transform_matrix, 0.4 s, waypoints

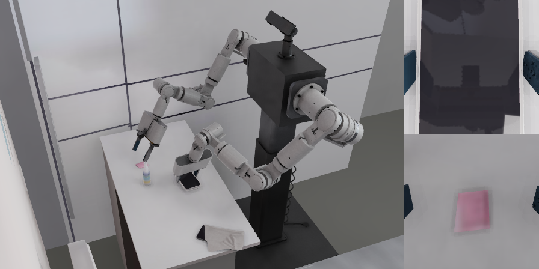R 586 -197 71, 49 13 -86, 26 -97 0, 93. L 422 -21 24, 5 -44 -90, -99 -12 0, 78. Camera 872 1410 1275, -28 -78 -56, -94 34 0
right matrix: 0.834 0.255 0.488 0.586 0.221 -0.967 0.128 -0.197 0.505 0.002 -0.863 0.071; gripper: 0.093
left matrix: 0.105 -0.993 0.053 0.422 -0.890 -0.117 -0.441 -0.021 0.444 0.000 -0.896 0.024; gripper: 0.078

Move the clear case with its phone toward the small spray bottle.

right matrix: 0.834 0.256 0.489 0.586 0.222 -0.967 0.127 -0.197 0.505 0.002 -0.863 0.071; gripper: 0.094
left matrix: 0.046 -0.999 0.023 0.421 -0.895 -0.051 -0.442 -0.029 0.443 0.000 -0.897 0.022; gripper: 0.038
